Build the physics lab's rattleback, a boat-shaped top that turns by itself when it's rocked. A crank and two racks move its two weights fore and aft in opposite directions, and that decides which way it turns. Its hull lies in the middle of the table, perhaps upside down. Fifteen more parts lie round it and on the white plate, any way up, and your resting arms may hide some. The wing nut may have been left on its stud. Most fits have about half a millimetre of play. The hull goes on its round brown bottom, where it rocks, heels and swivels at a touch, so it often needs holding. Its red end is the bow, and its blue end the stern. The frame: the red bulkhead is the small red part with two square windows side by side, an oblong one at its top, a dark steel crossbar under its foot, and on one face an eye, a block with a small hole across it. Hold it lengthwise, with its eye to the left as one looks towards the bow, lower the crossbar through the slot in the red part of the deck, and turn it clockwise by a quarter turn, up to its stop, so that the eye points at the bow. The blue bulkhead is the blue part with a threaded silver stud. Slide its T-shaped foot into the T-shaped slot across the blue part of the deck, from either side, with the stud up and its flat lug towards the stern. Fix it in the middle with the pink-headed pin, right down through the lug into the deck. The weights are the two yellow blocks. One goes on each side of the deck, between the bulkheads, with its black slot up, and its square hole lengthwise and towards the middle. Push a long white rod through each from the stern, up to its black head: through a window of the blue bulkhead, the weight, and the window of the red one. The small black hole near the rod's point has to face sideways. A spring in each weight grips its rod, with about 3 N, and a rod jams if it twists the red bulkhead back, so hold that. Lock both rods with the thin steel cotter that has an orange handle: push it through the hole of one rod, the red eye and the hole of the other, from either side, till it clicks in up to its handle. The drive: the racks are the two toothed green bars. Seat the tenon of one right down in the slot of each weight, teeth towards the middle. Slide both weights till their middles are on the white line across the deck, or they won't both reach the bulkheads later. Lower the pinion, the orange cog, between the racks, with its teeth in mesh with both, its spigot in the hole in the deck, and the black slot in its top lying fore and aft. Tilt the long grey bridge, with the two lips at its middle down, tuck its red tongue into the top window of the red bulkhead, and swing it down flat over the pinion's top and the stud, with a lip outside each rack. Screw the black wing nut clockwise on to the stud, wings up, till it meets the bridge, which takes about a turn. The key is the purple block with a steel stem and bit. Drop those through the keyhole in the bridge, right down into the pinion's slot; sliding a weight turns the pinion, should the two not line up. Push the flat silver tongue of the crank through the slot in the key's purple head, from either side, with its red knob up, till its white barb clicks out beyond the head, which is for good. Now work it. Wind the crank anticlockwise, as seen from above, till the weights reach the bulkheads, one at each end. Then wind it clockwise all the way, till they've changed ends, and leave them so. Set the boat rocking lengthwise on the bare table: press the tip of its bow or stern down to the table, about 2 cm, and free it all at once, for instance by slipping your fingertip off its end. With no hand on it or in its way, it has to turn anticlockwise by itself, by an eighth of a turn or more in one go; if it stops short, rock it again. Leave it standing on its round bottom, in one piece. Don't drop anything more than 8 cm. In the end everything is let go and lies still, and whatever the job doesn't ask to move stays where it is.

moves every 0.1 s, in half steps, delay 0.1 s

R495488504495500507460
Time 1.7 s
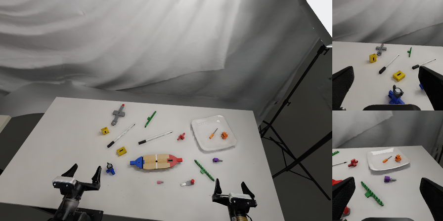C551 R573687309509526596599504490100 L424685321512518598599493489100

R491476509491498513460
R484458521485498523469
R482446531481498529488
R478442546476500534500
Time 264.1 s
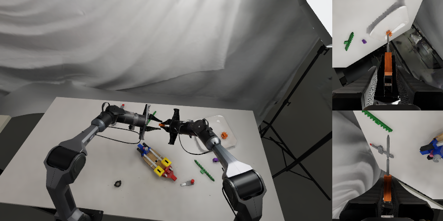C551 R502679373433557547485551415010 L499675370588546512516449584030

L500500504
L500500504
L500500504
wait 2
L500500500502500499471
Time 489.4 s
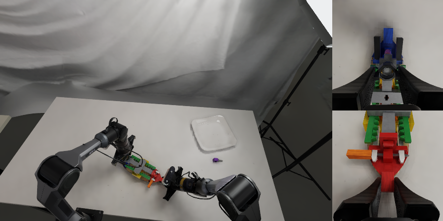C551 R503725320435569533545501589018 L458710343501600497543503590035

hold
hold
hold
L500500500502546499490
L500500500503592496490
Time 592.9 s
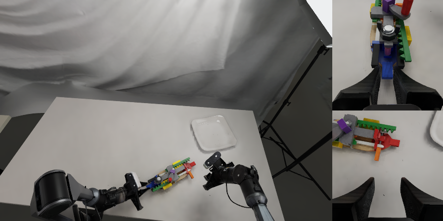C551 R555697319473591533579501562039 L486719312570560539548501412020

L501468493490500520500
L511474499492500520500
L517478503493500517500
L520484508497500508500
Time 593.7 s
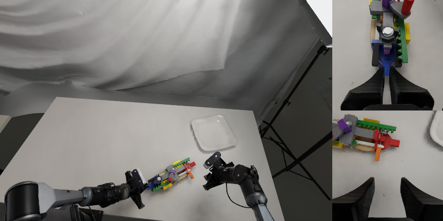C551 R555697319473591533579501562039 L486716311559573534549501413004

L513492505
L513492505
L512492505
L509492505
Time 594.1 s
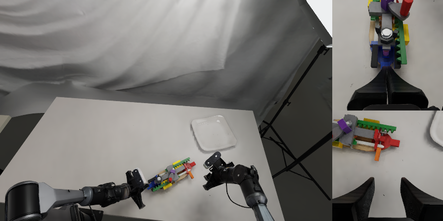C551 R555697319473591533579501562039 L487715311560573534548501412000

L505496502
hold
hold
hold
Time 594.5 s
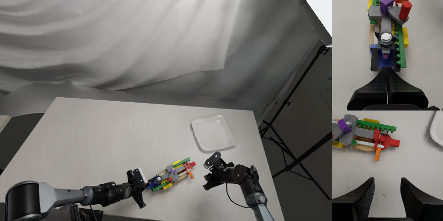C551 R555697319473591533579501562039 L488715311560572534548501412000

hold
L502510504499500503500
L501520506497500504500
L502526508495502504500
L504526509495504504500
L507522505
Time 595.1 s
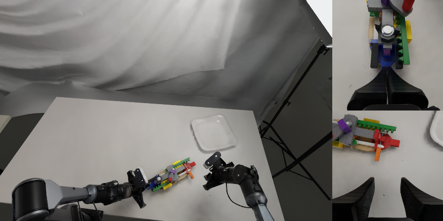C551 R555697319473591533579501562039 L487719312557576532547501412000

L508520503
L506520504
L504520503
L500520500
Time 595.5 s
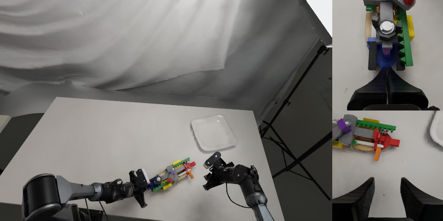C551 R555697319473591533579501562039 L489722313557576530546500411000

L494522496
L489524496
L488526495
L488522495
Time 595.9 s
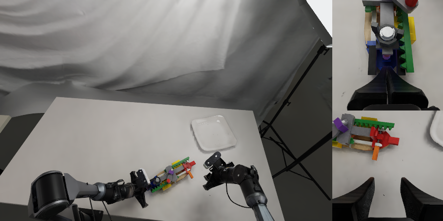C551 R555697319473591533579501562039 L489724313559575531546500411000

L486524494
L485528492
L485532492
L485530492498500505500
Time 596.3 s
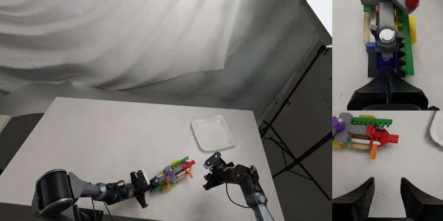C551 R555697319473591533579501562039 L490726313560573531546500411000

L486528494496500506500
L486524494496500506500
L486524494495498509500
L485524492495498509500
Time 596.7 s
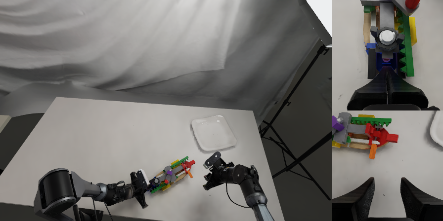C551 R555697319473591533579501562039 L490726313562572532546500411000

L483524493495500509500
L483526493495500509500
L483526493495500509500
L485526492495500509500
L485524492495500509500
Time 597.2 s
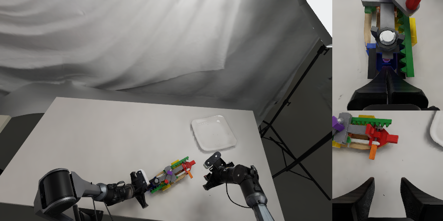C551 R555697319473591533579501562039 L490726313562571532546500411000

L458518478494500510500
L431514465494500510500
L405514451493498512500
L406520453492498515500
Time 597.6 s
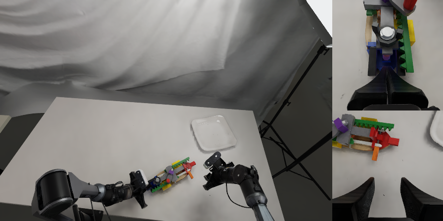C551 R555697319473591533579501562039 L488724312563570533546500411000

L418486460493498512500
L441440471
L462422481
L470436484504496505500
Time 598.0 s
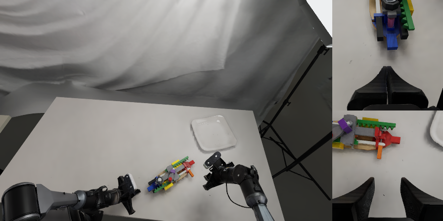C551 R555697319473591533579501562039 L476720306559575530546499411000

L480462492504494505500
L492478497
L497490499
L502492499
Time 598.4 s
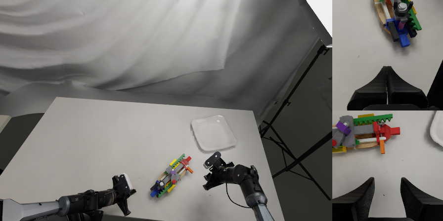C551 R555697319473591533579501562039 L472715304556576533548502412000

L502492499
L504492498
L502494499
hold
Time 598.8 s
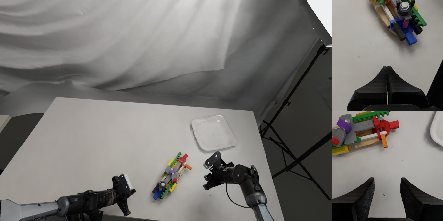C551 R555697319473591533579501562039 L472714304556576533549502413000

hold
hold
hold
hold
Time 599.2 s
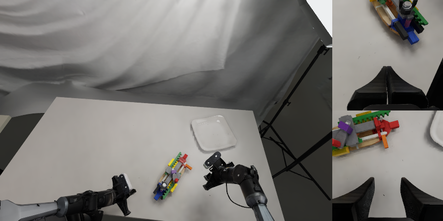C551 R555697319473591533579501562039 L472714304557575533549502413000

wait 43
R489500523500494500460 L500502500500500500540
R476500547501488502460 L500502500500500500540
R466504572504482503474 L500500500500500500539
R463504587507480501493 L500500500500500500520
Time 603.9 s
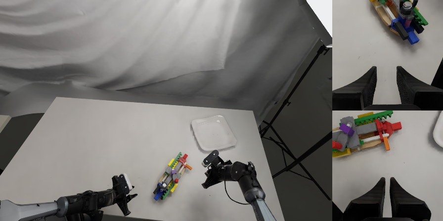C551 R553698321471591530576503565003 L472714304557575533548502413037

R465506588509480500500 L500500500500500500506
R464512587507482501500
R462520586507482501500
R457524586507482501500
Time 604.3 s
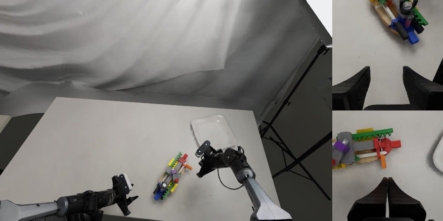C551 R547700333467590528569503573000 L472714304557575533548502413050

R456530582509482500500
R456532577509482500500
R459534571507484501500
R469524555506488499500
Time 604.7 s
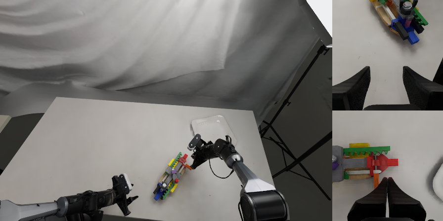C551 R539706345463590525561503579000 L472714304557575533548502413050

R476526543506492499500
R483528533506494499500
R485530529506494499500
R488526526506496499500
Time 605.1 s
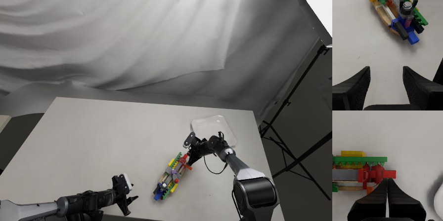C551 R536711350462589524557502582000 L472714304557575533548502413050

R490518525506496499500
R492514524
R493514521
R493514521
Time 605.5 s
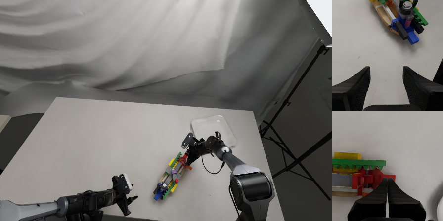C551 R534715351462589524556502583000 L472714304557575533548502413050

R493514521504498500500
R494510519
R497506517
R498502514
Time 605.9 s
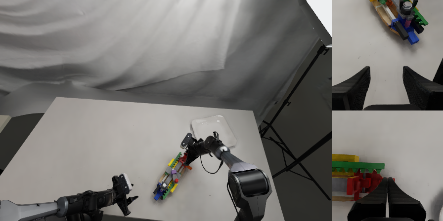C551 R533717353461589524555502584000 L472714304557575533548502413050

R498500514
R500498513
R499498512
R500498509
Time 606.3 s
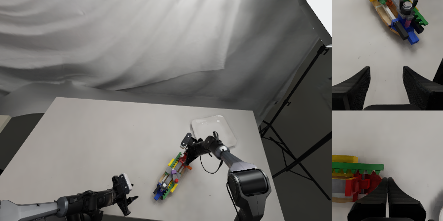C551 R533717353461589524555501584000 L472714304557575533548502413050

R499500507
hold
hold
hold
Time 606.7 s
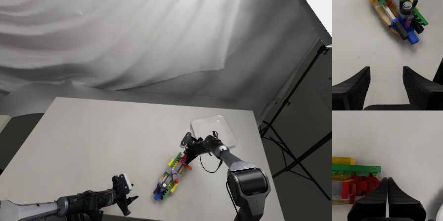C551 R533717354461589525555500584000 L472714304557575533548502413050

hold
R503508501
R505516502
R506522504
R505526502
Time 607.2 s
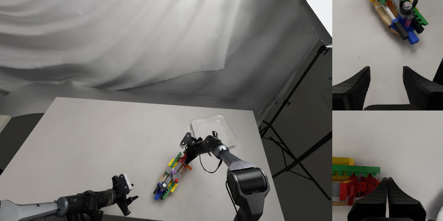C551 R533718355461588526554500584000 L472714304557575533548502413050

R506528499
R507528496
R508530494
R509530491
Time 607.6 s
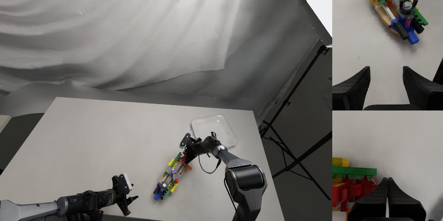C551 R533721356461588526554499584000 L472714304557575533548502413050

R511530490
R511530490
R511528490
R511524490
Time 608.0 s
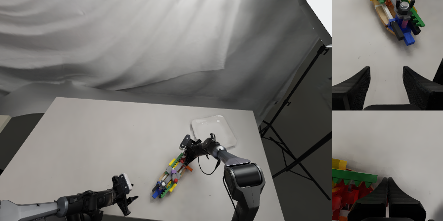C551 R533725356461588527554499584000 L472714304557575533548502413050

R511522490
R510522488
R509522487
R508518485
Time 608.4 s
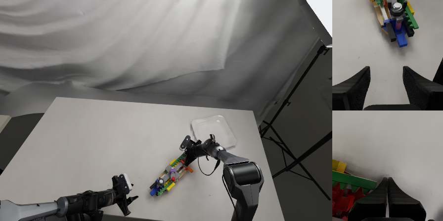C551 R533727356461588527554498584000 L472714304557575533548502413050

R507516483495502498500
R507514483493502499500
R507514483493502499500
R505514484493500499500
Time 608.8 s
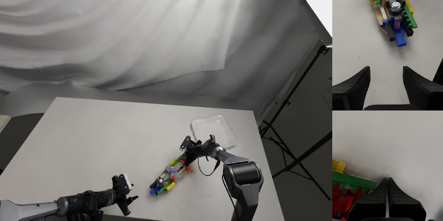C551 R534727357461588528555497584000 L472714304557575533548502413050

R505514484493500499500
R505512484
R505510487
R502508490
R498506492
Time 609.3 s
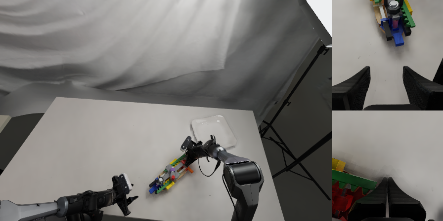C551 R535728356462588527556499583000 L472714304557575533548502413050

R498504492
R496504493
R497504495
R497502495
R498502496
R498502496
R498500496
R498500496
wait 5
R501490502
R503478505
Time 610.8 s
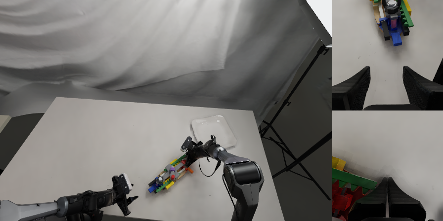C551 R535729356462589527556499583000 L472714304557575533548502413050

R506460508
R506442513
R527426500501516502500
R546416489498532501500
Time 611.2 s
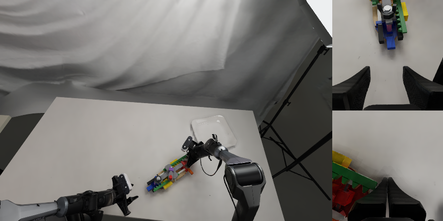C551 R536726353462590522555503584000 L472714304557575533548502413050

R541424493497546499500
R530440503497550499500
R517458516499552498500
R509468522499552498500
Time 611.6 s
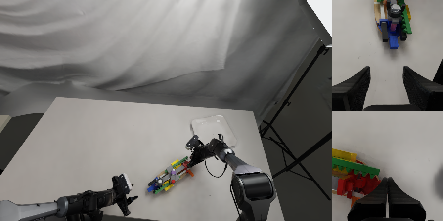C551 R541718348468592521570509571000 L472714304557575533548502413050

R504472527500552500500
R503474530500554500500
R502472532502552499500
R502470532502552499500
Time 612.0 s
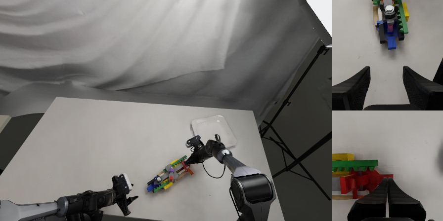C551 R542719346476595519587512549000 L472714304557575533548502413050

R500468536503552501500
R498468537503552501500
R497470535504552503500
R495474536503552501500
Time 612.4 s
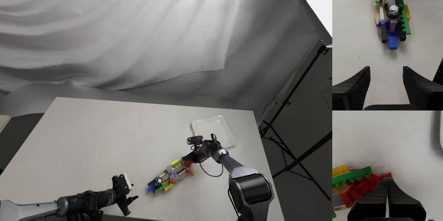C551 R542719345484597517597512523000 L472714304557575533548502413050

R494476534503550501500
R494476534501550502500
R494476532502550504500
R492476533502550504500
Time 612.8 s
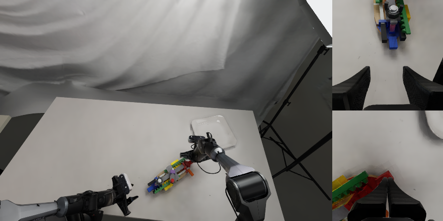C551 R543719345491599514599510496000 L472714304557575533548502413050

R491478531502550504500
R491478531504550503500
R491478531503550501500
R491478531501550502500
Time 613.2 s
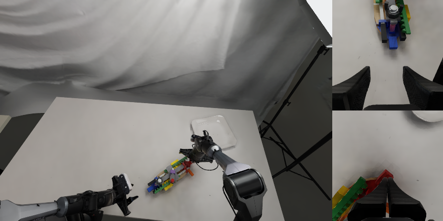C551 R543720345496600508595506469000 L472714304557575533548502413050

R489476532502550504500
R489478532502550504500
R489478532502550504500
R488478530502550504500
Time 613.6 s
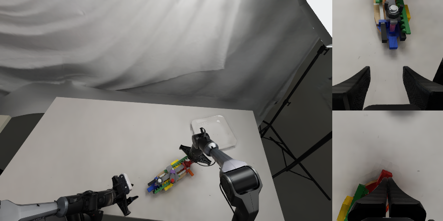C551 R543720345500600502583501445000 L472714304557575533548502413050

R491478531500552504500
R493478530500552504500
R491478531504536505500
R491478531510522506500
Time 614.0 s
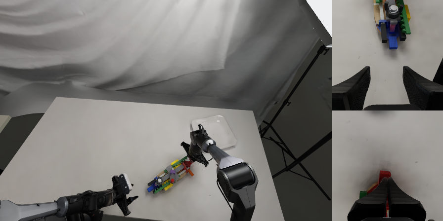C551 R543720344503600495567494426000 L472714304557575533548502413050

R490478534512510507500
R490480534514506506500
R490480534514506506500
R489480532514506506500
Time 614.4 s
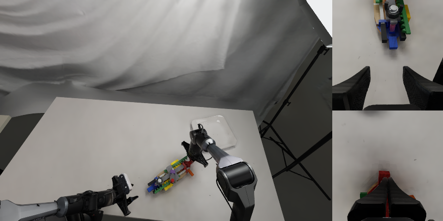C551 R543720345503600494564493423000 L472714304557575533548502413050

R492482529512504507500
R494486521509502505500
R496490515508502503500
R496492511
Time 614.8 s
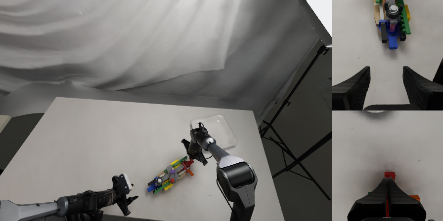C551 R542719347501600497562497422000 L472714304557575533548502413050

R498496505
hold
hold
hold
